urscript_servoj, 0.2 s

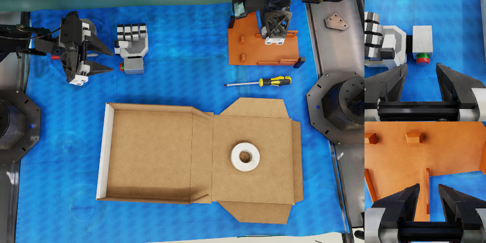R joints -50 5 37 1 49 -47, 235 -270 31, 0 0 -100, 100 -7 0, 25. L joints 50 -4 60 -94 37 133, 156 174 60, -1 -77 -64, -100 2 0, 36. Camera -170 -7 771, 20 -1 -98, -6 -100 0
servoj([-0.8748, 0.0804, 0.6425, 0.0116, 0.8487, -0.8176]) # right
rq_move(154) # right
servoj([0.8689, -0.0710, 1.0474, -1.6435, 0.6414, 2.3221]) # left
rq_move(108) # left

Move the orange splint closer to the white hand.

servoj([-0.8848, 0.1078, 0.6631, 0.0169, 0.8228, -0.8272]) # right
rq_move(159) # right
rq_move(109) # left
